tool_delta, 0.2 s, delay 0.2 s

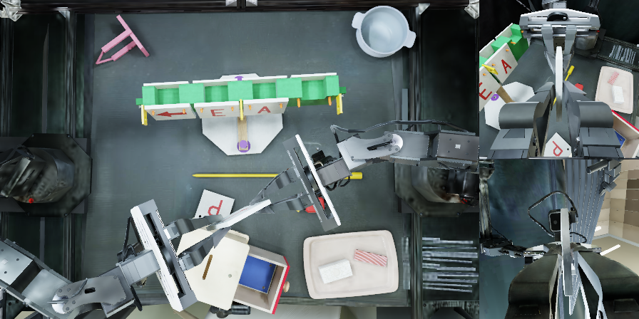R 22 551 -52, -88 25 -41, 42 -2 -91, 7. L -36 515 -78, 78 52 36, 42 -1 -91, 7. Camera 862, -1 100 4, 100 1 0

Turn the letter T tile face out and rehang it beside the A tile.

R500500500500500500493 L500500500500500500525
